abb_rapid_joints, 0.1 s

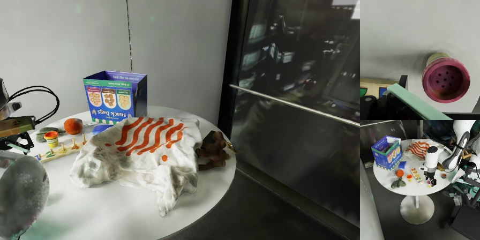R joints 25 4 31 -147 -5 150 -5, 377 -245 46, -1 1 -100, 41 91 0, 87. Camera -342 57 499, 34 -83 -44, -92 -39 3
MoveAbsJ [25.4,4.1,30.8,-146.8,-5.5,150.4,-5.4], vmax, fine, tool0;
g_MoveTo 87.1;

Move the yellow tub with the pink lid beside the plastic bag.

MoveAbsJ [25.3,3.5,30.7,-147.8,-5.5,150.9,-5.4], vmax, fine, tool0;
